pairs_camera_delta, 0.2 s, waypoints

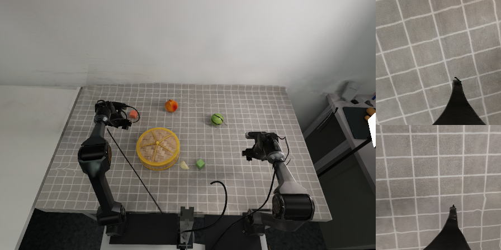R 318 155 975, 8 46 89, 100 -2 -9, 53. L -349 7 1105, 4 37 93, 97 21 -12, 49. Camera 1023, 3 -56 -83

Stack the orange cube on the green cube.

R: position x=+0 y=+0 z=+0 grip=+1 | L: position x=+12 y=-57 z=+48 rotation rx=+5.1 ry=+0.6 rz=-0.7 grip=+5
